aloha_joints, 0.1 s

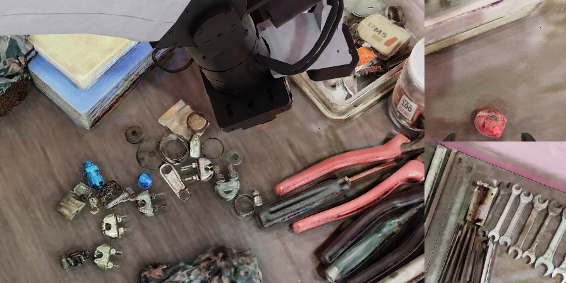R joints -14 78 99 -84 -6 -12, 277 -283 317, 46 -1 -89, -2 -100 0, 98. L joints -23 109 70 -37 3 12, 361 69 41, 21 -14 -97, -58 -82 -1, 30. Camera 53 -134 819, 29 25 -92, 63 -78 -1
[-0.393, 1.897, 1.223, -0.642, 0.053, 0.211, 0.30, -0.242, 1.365, 1.730, -1.471, -0.102, -0.208, 1.00]

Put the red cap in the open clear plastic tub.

[-0.394, 1.958, 1.229, -0.624, 0.051, 0.210, 0.31, -0.242, 1.365, 1.730, -1.471, -0.102, -0.208, 1.00]
